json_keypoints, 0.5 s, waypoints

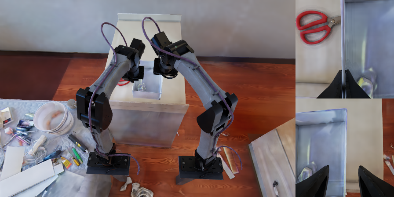R 366 -25 478, 46 4 -88, -5 -100 -7, 42. L 367 119 412, 30 0 -95, 0 -100 0, 3. Camera -163 28 1071, 53 2 -85, 4 -100 0
{"right": {"points": [310.0, -29.9, 584.6, 367.2, 5.8, 480.5, 364.3, -56.3, 476.3]}, "left": {"points": [331.0, 118.8, 526.4, 367.5, 107.2, 412.0, 367.4, 130.1, 412.0]}}

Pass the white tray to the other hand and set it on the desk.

{"right": {"points": [310.3, -28.6, 585.9, 368.4, 4.3, 481.6, 364.8, -57.4, 478.4]}, "left": {"points": [328.5, 116.6, 539.3, 368.0, 103.1, 426.4, 368.1, 123.1, 425.8]}}
